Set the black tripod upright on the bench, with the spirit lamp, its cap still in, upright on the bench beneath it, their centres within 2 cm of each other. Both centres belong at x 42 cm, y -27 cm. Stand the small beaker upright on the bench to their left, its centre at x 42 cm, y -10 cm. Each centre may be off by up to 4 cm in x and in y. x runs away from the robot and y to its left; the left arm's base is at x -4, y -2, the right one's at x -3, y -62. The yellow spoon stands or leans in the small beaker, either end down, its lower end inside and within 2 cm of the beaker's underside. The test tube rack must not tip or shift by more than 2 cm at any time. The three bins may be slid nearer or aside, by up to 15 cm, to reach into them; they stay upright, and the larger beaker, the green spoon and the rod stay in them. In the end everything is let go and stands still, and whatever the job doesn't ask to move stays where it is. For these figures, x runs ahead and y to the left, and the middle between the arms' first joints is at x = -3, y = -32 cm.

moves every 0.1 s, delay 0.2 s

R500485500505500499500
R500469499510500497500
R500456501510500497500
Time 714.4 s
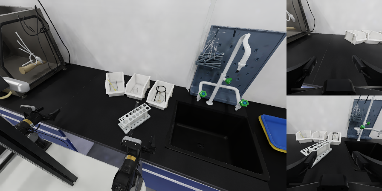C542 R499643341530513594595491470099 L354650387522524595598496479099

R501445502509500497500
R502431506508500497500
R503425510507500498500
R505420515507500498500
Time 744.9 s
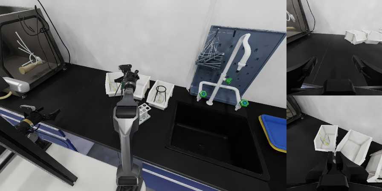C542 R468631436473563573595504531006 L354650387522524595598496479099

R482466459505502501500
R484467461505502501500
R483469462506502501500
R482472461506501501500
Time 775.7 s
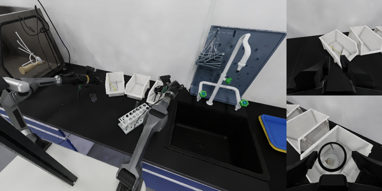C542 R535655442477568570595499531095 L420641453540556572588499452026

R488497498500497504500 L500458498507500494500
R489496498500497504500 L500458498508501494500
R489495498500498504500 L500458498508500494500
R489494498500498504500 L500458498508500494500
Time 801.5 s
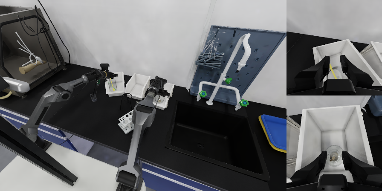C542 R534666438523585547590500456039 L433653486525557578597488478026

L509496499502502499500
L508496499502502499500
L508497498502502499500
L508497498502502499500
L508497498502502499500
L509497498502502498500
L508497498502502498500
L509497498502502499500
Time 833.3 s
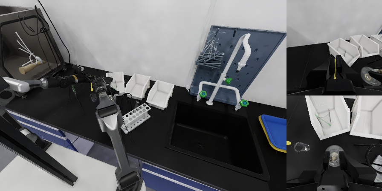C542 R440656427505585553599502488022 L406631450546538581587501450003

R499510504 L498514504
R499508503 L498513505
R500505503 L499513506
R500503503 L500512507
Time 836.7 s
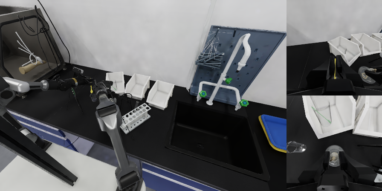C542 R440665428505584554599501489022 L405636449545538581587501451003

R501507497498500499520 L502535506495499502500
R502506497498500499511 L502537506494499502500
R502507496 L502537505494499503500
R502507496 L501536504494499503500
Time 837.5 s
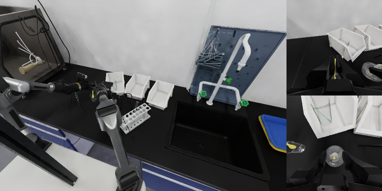C542 R439666429505584554599501490041 L405650451543545578587501451008

R507462486498500499500 L501515502
R506472487 L501515502
R513474487500498499516 L500515502497499501500
R520476487501497499516 L500514502
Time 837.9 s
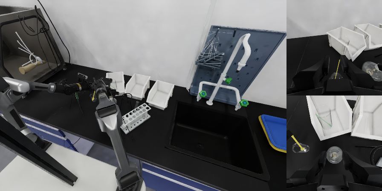C542 R440656428505583556599501490041 L405651451544545578587501451029

R524476487501497499508 L501515502
R532481489504495500519 L498509498498499500500
R537486488507494500519 L496503493
R538492488508493500509 L494498491499500500500
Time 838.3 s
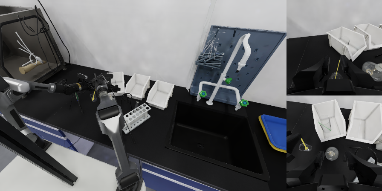C542 R445645425503580560600501493061 L405651451543545578587501451029

R539498489508493500518 L492489487501500499500
R540503489509492500517 L490486483502500499500
R540507489510492500509 L489485482
R534508491509493500507 L488482481502499499500
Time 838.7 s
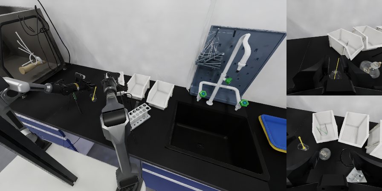C542 R458639421499573568600501501088 L403646447544542579587501451029

R529508493507494501507 L487481480502499498500
R519508495505496501500 L489488483501499499500
R510508498502498502500 L489489482501499499500
R503509500 L488489482500499499500
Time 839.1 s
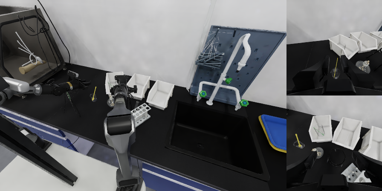C542 R469638418493566575599499510098 L399635440546535582587501451029

R501510502499501503500 L489492484499500500500
R501511502499501503500 L491494486499500500500
R501511502499502504500 L492499488
R501511502499502504500 L493502490497499501500
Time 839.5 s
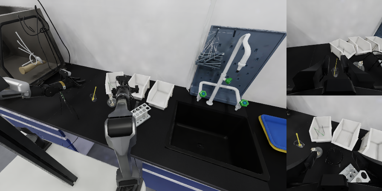C542 R471637417492564576599498512098 L395626433547529584587500451029

R500511501499502504500 L494505494496499501500
R501511501499502504500 L496508496496499502500
R501511501498502504500 L498513500496499502500
R501511502498502504500 L499514501495499502500
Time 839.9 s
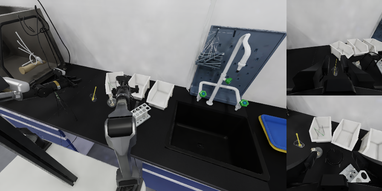C542 R471637417492564576599498512098 L393620428547526584587500451029

R500511502498502504500 L499515501495500502500
R501511502498502503500 L499513500495500502500
R501511502498502503500 L499513500496500502500
R500511502498502504500 L499513501496499502500
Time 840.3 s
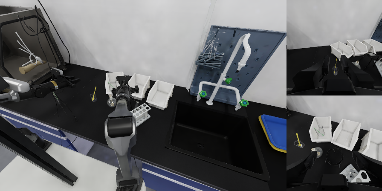C542 R471637417492564576599498512098 L391618426547525585587500451029

R500511502498501503500 L500515503495499502500
R500511502498501503500 L501516505495499503500
R500511502498502503500 L502518506494499503500
R501511502498502504500 L503519507494500503500
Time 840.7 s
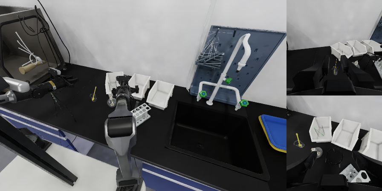C542 R471637417492564576599498512098 L390617424547523585587501451029

R500511502498502504500 L503518507494500502500
R500511502498502504500 L503518507495500502500
R500511502498502504500 L504517507495500502500
R500511502498502504500 L503517507495499503500
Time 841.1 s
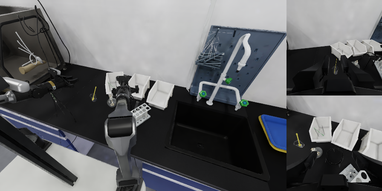C542 R471637417492564576599498512098 L390617424547524585587501451029

R500511502498501503500 L502517508495499502500
R500511502498501503500 L503517508495499502500
R500511502498502504500 L503517507495500502500
R500511502498502504500 L503517507495500502500
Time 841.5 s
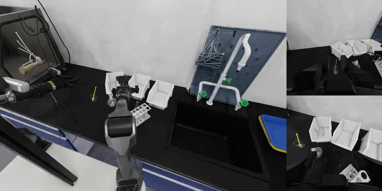C542 R471637417492564576599498512098 L390617424547524585587501451029

R501511502498502504500 L503517507495500502500
R501511502498502503500 L503517507495500502500
R500511502498502504500 L503517508495499502500
R501511502498502504500 L503517508495499502500
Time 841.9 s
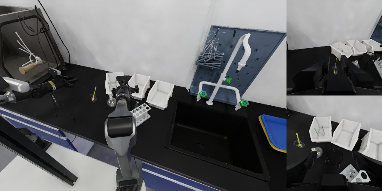C542 R471637417492564576599498512098 L390617424547524585587501451029

R500511502498502504500 L503517508495499503500
R501511502498502503500 L503517508495499503500
R501511502498502504500 L503517507495500502500
R500511502498502504500 L503517507495500502500
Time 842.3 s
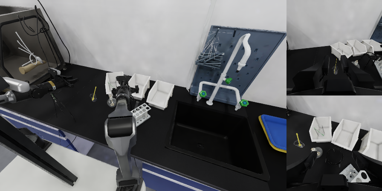C542 R471637417492564576599498512098 L390617424547524585587501452029

R500511502498502503500 L504517507495500502500
R501511502498502503500 L504517507495500502500
R500511502498501504500 L503517508495499502500
R500511502498501503500 L503517508495499502500
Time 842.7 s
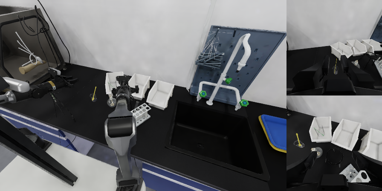C542 R471637417492564576599498512098 L390617424547524585587501451029

R500511502498501503500 L503517507495500502500
R501511502498502503500 L504518507495500502500
R500511502498502503500 L504517507495500502500
R500511502498502504500 L503517508495500503500
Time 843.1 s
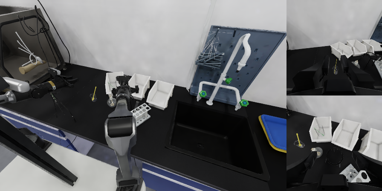C542 R471637417492564576599498512098 L390617424547524585587501451029

R500511502498502504500 L503517508495499502500
R500511502498501503500 L503517508495499502500
R500511502498501503500 L503517508495499503500
R500511502498502503500 L503518507495500502500
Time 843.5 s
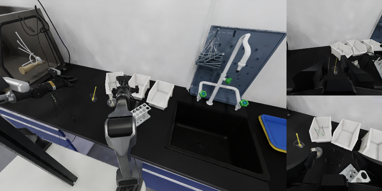C542 R471637417492564576599498512098 L390617424547524585587501451029

R500511502498502504500 L503517507495500502500
R500511502498502504500 L504517507495500502500
R500511502498502503500 L504517508495500503500
R500511502498502503500 L503517508495499502500
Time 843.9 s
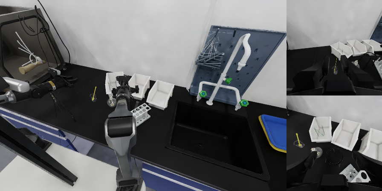C542 R471637417492564576599498512098 L390617424547524585587501451029

R500511502498502504500 L503517508495499502500
R499511502498501504500 L503517508495499502500
R499511502498501503500 L503517508495499502500
R500511502498501503500 L503517507495500502500
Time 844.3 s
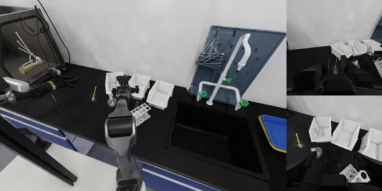C542 R471637417492564576599498512098 L390617424547524585587501451029

R500511502498501503500 L504517507495500502500
R500511502498502503500 L504517507495500502500
R500511502498502503500 L504517507495500503500
R500511502498502504500 L503517508495500502500
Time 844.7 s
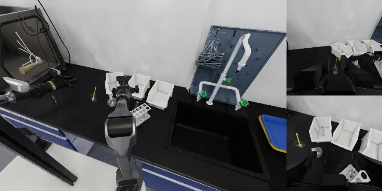C542 R471637417492564576599498512098 L390617424547524585587501451029

R499511502498501504500 L503517508495500502500
R499511502498501504500 L503517507495499502500
R500511502498501503500 L503517508495499503500
R500511502498502503500 L503517508495499502500
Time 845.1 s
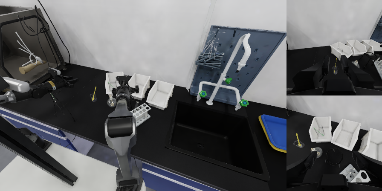C542 R471637417492564576599498512098 L390617424547524585587500451029

R501511502498502503500 L503517508495499502500
R500511502498502503500 L504517507495500502500
R500511502498502503500 L504517507495500502500
R500511502498501503500 L504517507495500502500
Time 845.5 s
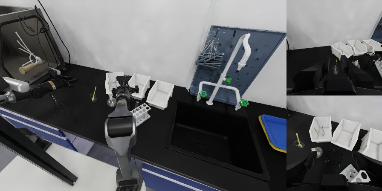C542 R471637417492564576599498512098 L390617424547524585588501452029

R500511502498501503500 L504517507495500502500
R499511502498501504500 L504517507495500502500
R500511502498502504500 L504517507495500503500
R500511502498502504500 L504517507495500503500
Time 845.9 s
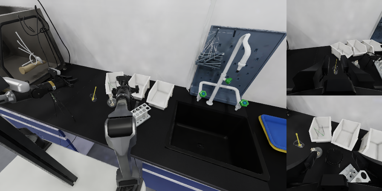C542 R471637417492564576599498512098 L390617424547524585588500452029

R500511502498502503500 L503517508495500503500
R500511502498502503500 L503517508495500503500
R500520505498502504500 L504517508495500502500
R499529508498502504500 L504517507495499502500
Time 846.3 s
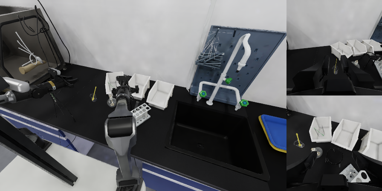C542 R471637417492564576599498512098 L390617424547524585587501451029

R499537510498502504500 L503517508495499502500
R499543511497502504500 L503517508495499502500
R500539509496502504500 L503517508495499502500
R500534507497502504500 L504517507495500502500
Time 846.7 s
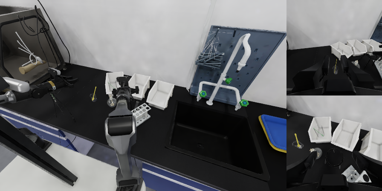C542 R471641419492563577599498512098 L390617424547524585588501452029

R501530506498502503500 L504517507495500502500
R502528505498502503500 L504517507495500502500
R502528504497502503500 L504517507495500503500
R502527503497502503500 L504517507495500503500
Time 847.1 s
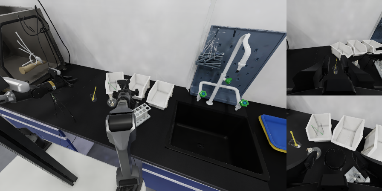C542 R470647421491563577599499512098 L390617424547524585588500452029

R502526502497503503500 L504517508495500503500
R503526502497503502500 L503517508495500502500
R503526502498503503500 L504517508496500502500
R502524502498502502500 L504517507495500502500
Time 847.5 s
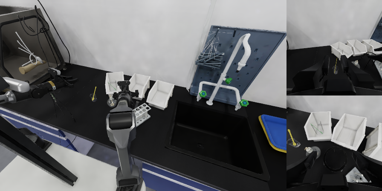C542 R470650421491564577599499512098 L390617424547524585588500452029

R501522502498502502500 L504516507496500503500
R501519501497502503500 L504516508495499502500
R501517500497502503500 L503517508495499502500
R501517500497502503500 L503517508495499502500
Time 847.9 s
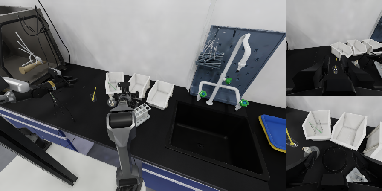C542 R470652422492563577599498512098 L390617424547524585587501451029

R502517500497502503500 L504516508495500502500
R502517500497502503500 L504516507495500502500
R502517500497502503500 L504517507496500502500
R503517500497503503500 L504517507496500502500
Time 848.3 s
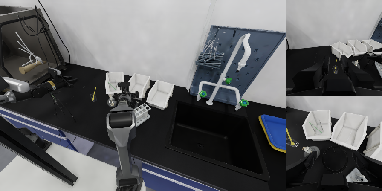C542 R470652422491563577599499512098 L390617424547524585588500452029

R503517500497503503500 L504517508495500502500
R503517500497503503500 L504516508496500502500
R503517500497503502500 L504515508496500502500
R503517500497503502500 L504515508496500502500
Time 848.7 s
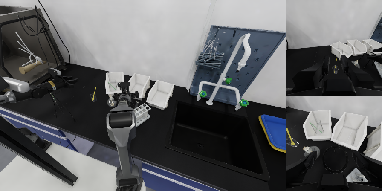C542 R470652422491563577599499513098 L390617424547525585588500452029

R502517500497502503500 L504515508496500502500
R501517500497502503500 L504515508496499502500
R501517500497502503500 L504515508496499502500
R502517500497503503500 L504515508496500502500
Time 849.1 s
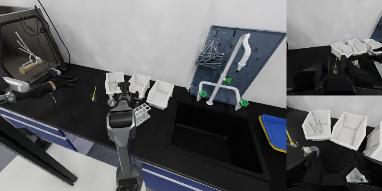C542 R470652422491563577599499512098 L390617424547525585587501451029

R503517500497502503500 L504515508495500502500
R502517500497502503500 L504515508495500501500
R502517500497502502500 L504515508496500502500
R503517500497503503500 L504515508496500502500
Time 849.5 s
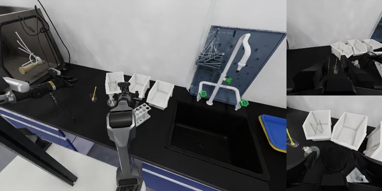C542 R470652422491563577599499513098 L390617424547525585588501452029

R503517500497503503500 L504515508495499502500
R503517500497503502500 L504515508495499502500
R503517500497503502500 L504515508496499502500
R502517500497503503500 L504515508496500502500
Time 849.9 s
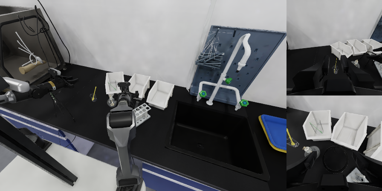C542 R470652422491563577599499512098 L390617424547525585587501451029

R501517500497502503500 L504515508495500502500
R501517500497502503500 L505515507495500501500
R501517500497502503500 L504515507496500502500
R501517500497502503500 L504515508496500502500
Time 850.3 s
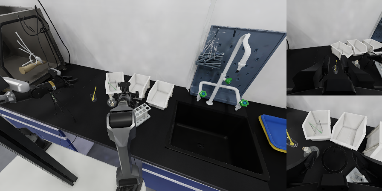C542 R470652422492563577599499512098 L390617424547525585588501452029

R502517500497502503500 L504515508496500502500
R502520500497502502500 L504515508495500502500
R502523500496502502500 L504515508495500502500
R502523500496502503500 L504515508495500502500
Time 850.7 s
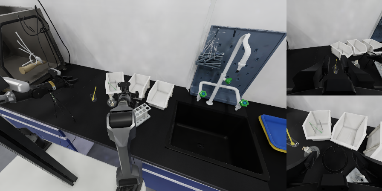C542 R470652422491563577599499512098 L390617424547525585587501452029

R502524499496503503500 L504515508496499502500
R503524499496503503500 L504515508496499502500
R503524499496503503500 L504515508496499502500
R503523499497503503500 L504515508495500502500
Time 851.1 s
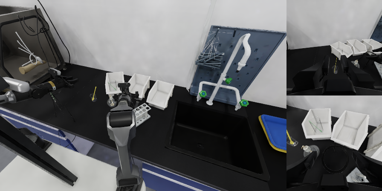C542 R470654422491564576599499513098 L390617424547525585587501451029

R503521499497503503500 L504515508495500502500
R503519499497503503500 L505515507495500502500
R502517499497503503500 L504515508496500502500
R502517499497503503500 L504515508496500502500
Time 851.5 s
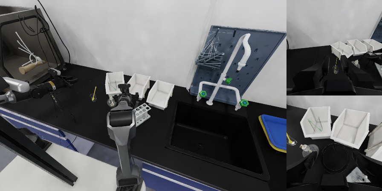C542 R470656421491565576599499512098 L390617424546525585588501452029

R502517500497503503500 L504515508496500502500
R502517499497502503500 L504515508496500502500
R502517499497502503500 L504515508496500502500
R502517499497502502500 L504515508496500501500
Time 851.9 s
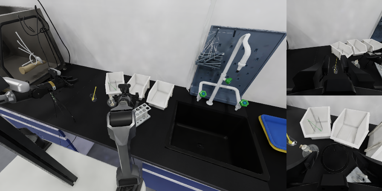C542 R470656421491565576599499512098 L390617424547525585587501452029

R503517500497503503500 L504515508495500501500
R503517500497503503500 L504515508496499502500
R503517499497503503500 L503515508496499502500
R503517499497503503500 L503515508496499502500
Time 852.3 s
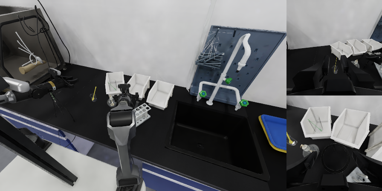C542 R470656421491565576599499513098 L390617424547525585587501451029

R503517499497503503500 L503515508495499501500
R503517499497503503500 L504515508495500501500
R503517500497503503500 L504515508496500502500
R503514500498503502500 L504515508496500502500
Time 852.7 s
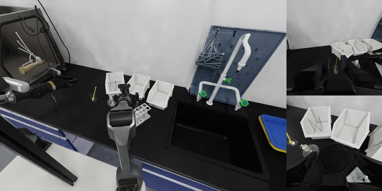C542 R470656421491565576599499512098 L390617424546525585588501452029

R502509500 L504515508496500502500
R502505500 L504515508496500502500
R501504500 L504515508496500502500
R501504500 L504515508496499502500
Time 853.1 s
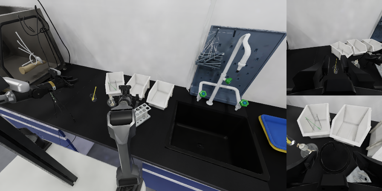C542 R471659421492566575599501510098 L390617424547525585587501451029

R501504500 L504515508496499501500
R500505500 L504515508496499502500
R501504500 L504515508496500502500
R501504500 L504515508496500502500
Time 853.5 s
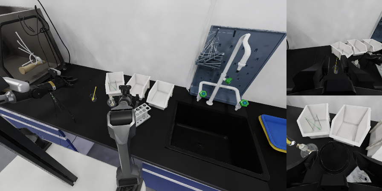C542 R471659421492566575600501510098 L390617424546525585588501452029

R501505500 L505515507496500502500
R500505500 L504515508496500502500
R500504500 L504515508496500502500
R501504500 L504515508495500501500
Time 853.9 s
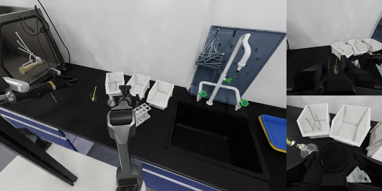C542 R471659421492566575600501510098 L390617424546525585588501452029

R500500500 L504515508496500501500
R500495501 L504515508496500502500
R499491502 L504515508496500502500
R499487503500500501500 L504515508496499502500
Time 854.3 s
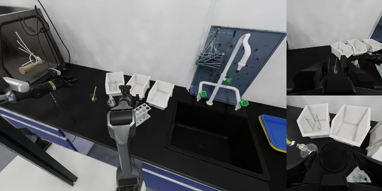C542 R471659421492566575600501510098 L390617424547525585587501451029

R499489502501500501490 L504515508496499502500
R499492501501500500490 L504515508496499502500
R500494500501500500494 L504515508496500502500
R500494500 L504515508496500501500
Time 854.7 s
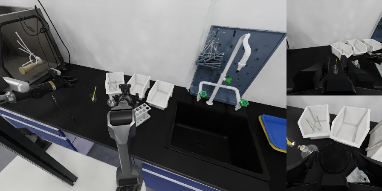C542 R471657422492566575600501510092 L390617424546525585588501452029

R499494500 L505515507495500501500
R499494500 L505515507496500502500
R499494500501500501460 L504515508496500502500
R499494500501500501460 L504515508496500502500
